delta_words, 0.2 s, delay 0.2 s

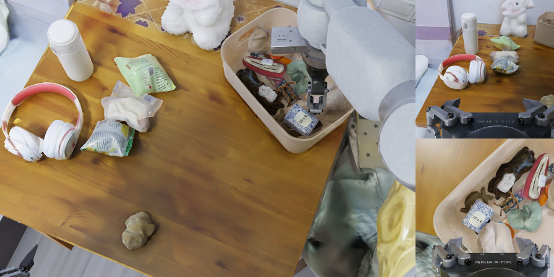R 221 1015 476, 11 99 1, 8 -2 100, 89. L -355 968 173, 24 58 78, 96 0 -29, 102. Camera 1156, 0 94 35, 100 0 0

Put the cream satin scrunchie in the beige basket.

R left 41 up 2 near 32 tipnear 1 ccw 7 tipleft 2 open 1 L open 1
